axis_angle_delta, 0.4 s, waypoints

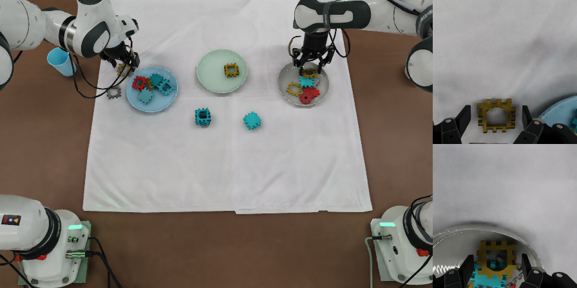R 557 -303 25, -36 -6 -93, 4 -100 4, 65. L 595 378 24, 4 3 -100, -25 -97 -4, 70. Camera -86 26 1031, 34 1 -94, -1 -100 -2

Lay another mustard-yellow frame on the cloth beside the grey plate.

right position: 0.0 0.0 0.0; rotation: 0.83 0.46 -0.33 0.1; gripper: 3.0
left position: -1.1 -2.9 3.4; rotation: 0.12 -0.20 0.97 11.9; gripper: 7.1
